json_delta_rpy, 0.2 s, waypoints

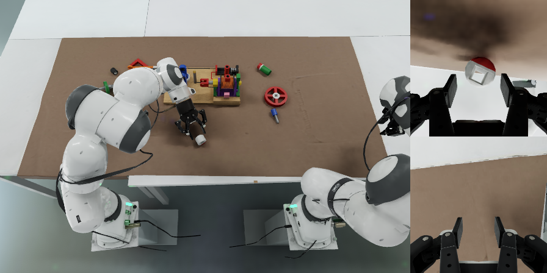R 277 -684 136, -1 -1 -100, -99 12 1, 47. L 296 54 36, -75 -40 -53, 50 -87 -5, 59. Camera -179 1 1049, 42 2 -91, 0 -100 -2

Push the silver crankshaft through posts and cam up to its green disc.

{"right": {"position": {"x": -7.1, "y": 49.9, "z": 4.1}, "rotation": {"roll": -0.5, "pitch": -0.8, "yaw": 9.1}}, "left": {"position": {"x": 14.5, "y": 31.9, "z": 19.8}, "rotation": {"roll": 3.8, "pitch": -1.4, "yaw": 2.8}, "grip": 0.66}}
